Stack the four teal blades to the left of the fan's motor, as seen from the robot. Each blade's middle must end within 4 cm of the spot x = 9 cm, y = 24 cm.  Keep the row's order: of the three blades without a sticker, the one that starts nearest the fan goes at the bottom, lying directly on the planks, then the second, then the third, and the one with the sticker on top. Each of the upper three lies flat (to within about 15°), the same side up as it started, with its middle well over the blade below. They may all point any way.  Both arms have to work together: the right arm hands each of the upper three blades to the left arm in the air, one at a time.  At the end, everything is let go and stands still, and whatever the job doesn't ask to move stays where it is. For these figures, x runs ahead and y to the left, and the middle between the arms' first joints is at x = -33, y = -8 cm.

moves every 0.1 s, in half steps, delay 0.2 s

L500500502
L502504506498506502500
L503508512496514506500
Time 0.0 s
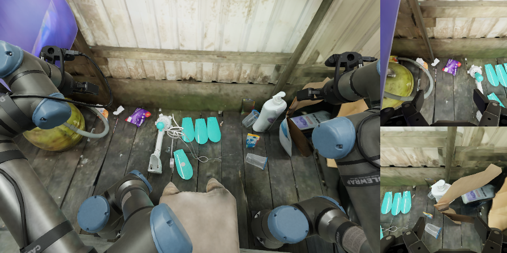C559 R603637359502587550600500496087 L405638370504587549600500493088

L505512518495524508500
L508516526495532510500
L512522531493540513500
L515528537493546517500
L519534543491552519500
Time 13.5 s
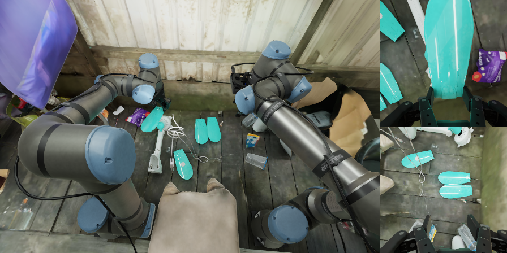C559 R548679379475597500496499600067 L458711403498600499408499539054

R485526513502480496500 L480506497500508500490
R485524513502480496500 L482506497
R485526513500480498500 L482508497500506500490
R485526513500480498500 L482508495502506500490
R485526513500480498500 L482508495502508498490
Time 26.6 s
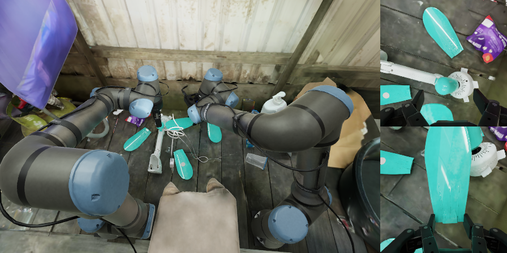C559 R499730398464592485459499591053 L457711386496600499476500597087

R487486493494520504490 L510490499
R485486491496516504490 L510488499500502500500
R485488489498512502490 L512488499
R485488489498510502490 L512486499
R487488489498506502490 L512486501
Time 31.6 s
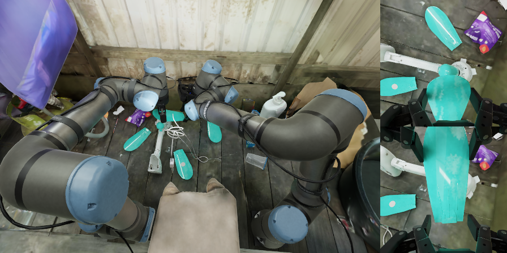C559 R488712393456588484478507597068 L464703387495600498479500598075

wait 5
R508500501502498498500 L488498497502498498490
R516500503 L478498496502496496490
R524502504502492496500 L469498492502490494490
R524504504502490496500 L470500494502488494490
R522506504504484494500 L469504492501484492490
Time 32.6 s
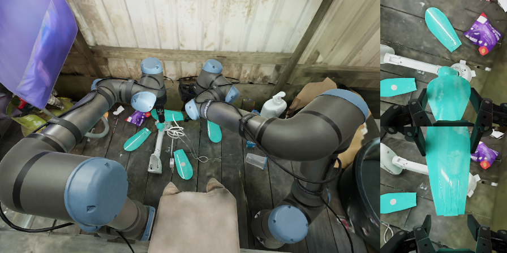C559 R490712393457589484477507597067 L462703387496600499478500598075

R520508505503484492500 L470506494503484490490
R520508505505482490500 L470508494503480490490
R522510504505482490500 L470508494503480490490
R522512504505480492500 L470508494503478488490
R518512505505478492500 L470508494505480488490
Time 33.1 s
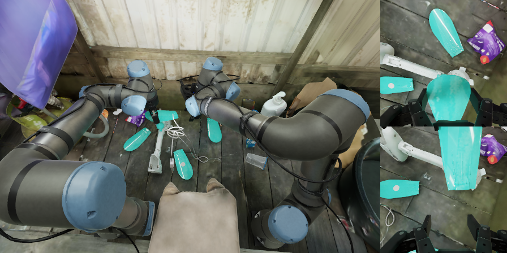C559 R495713394464592482466505594067 L455704386503600501466500594075

R518514505507478491500 L470510496507478487490
R520514505507478491500 L472510496507478489490
R518512505507478491500 L472512496505478488490
R518512505505478492500 L472510496505478490490
R516512505507478491500 L472512494507478489490
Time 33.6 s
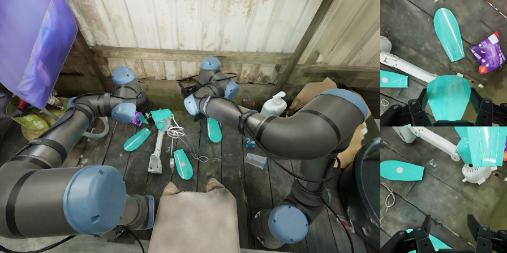C559 R501716395473595482451503587067 L448706385511599507451500587075

R518514503506478494500 L472512494507476489490
R518514505506478494500 L472514494507478489490
R518514505506478494500 L472514496507478489490
R521516507506480494500 L474514494507482491490
R518514505506480496500 L474514494507484491490
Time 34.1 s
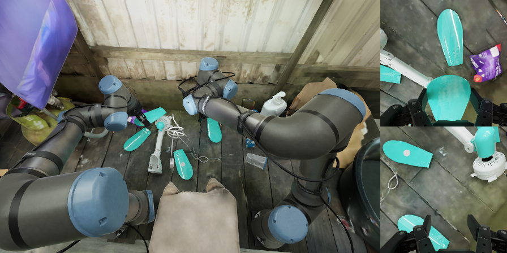C559 R505718396482597483437502578067 L441709384517597514437500577075

R518516505504480496500 L475516494506486494490
R519516507504480496500 L475518492506488494490
R521516507504480496500 L477520492504490496490
R519514507506480496500 L477520490504492496490
R521516507506478496500 L479522489504492498490
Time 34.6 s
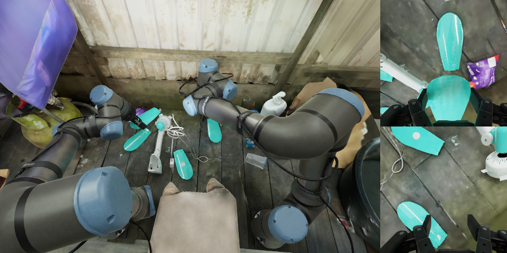C559 R509721397488598484426502567067 L435713383521596521428500569075

R519514509506478496500 L479522489504494498490
R517514507504478496500 L481524489504494498490
R519516507506480496500 L481524489
R519516507506480498500 L483526487502496496490
R519516507506478498500 L485524487
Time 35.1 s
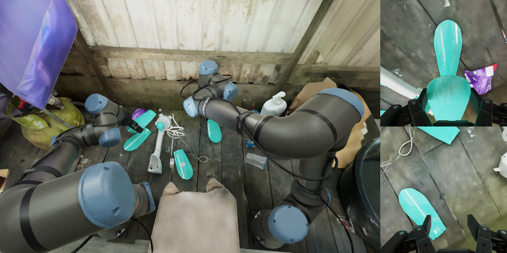C559 R514723399494599487416501554067 L430718381521594525425499566075

R519512509506478498500 L485526485
R519512509506478498500 L485526485
R519512509506480498500 L485528485502500498490
R519512509506480498500 L487528487
R519512509508480497500 L489528487
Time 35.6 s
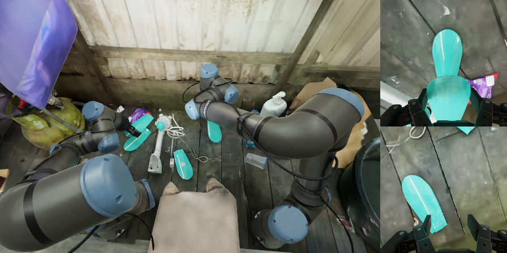C559 R518727401497600491408501539067 L427723378522594526424500565075

R519512509508478499500 L489528487
R519510509506478500500 L489528485
R519512507506480500500 L489528487
R510508505504488500500 L493518490
R510508505504488500500 L495518492
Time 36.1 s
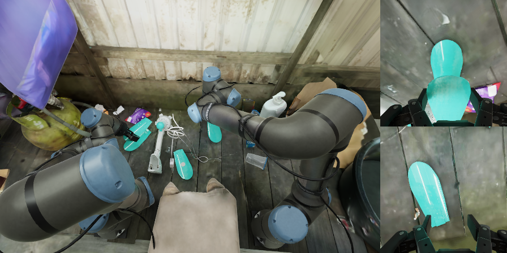C559 R522729403500600496403501523067 L424729376523594527424500565075

R511506507504488500500 L495518490502500498490
R513508507504486500500 L493520490
R510508503504488500500 L495518490
R508506505504490500500 L495516492
R508506503504490500500 L497516492
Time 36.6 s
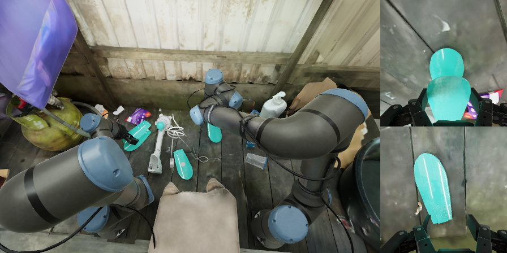C559 R525731404500600499401500513067 L422733374523593528424500565075

R508504505502492500500 L496514494
R508506503502492500500 L498514494
R506504506502492500500 L498514494
R506506504502492500500 L500512494
R506504504502494500500 L500510496
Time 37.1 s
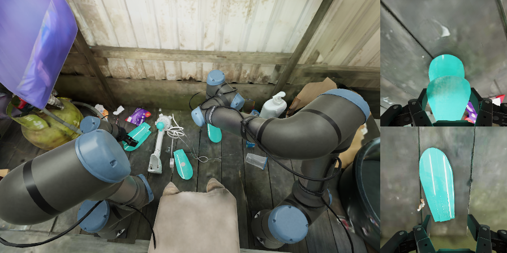C559 R527732405500600502400500505067 L421737373523593528424500565075

R506506502502494500500 L500510496
R504506502 L500510496
R504504502502496500500 L500508496
R502502502 L500506498
R502502502502496500500 L500506498
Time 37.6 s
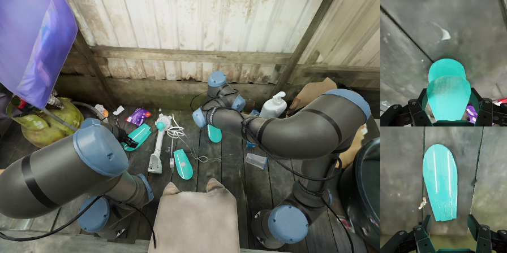C559 R528733405500600503400500501067 L420738372523593528424500565075

R502502502 L502506498
R504502502502494500500 L502506496
R504502502 L502506498
R502502502 L502508496
R502502502500498500500 L500508498
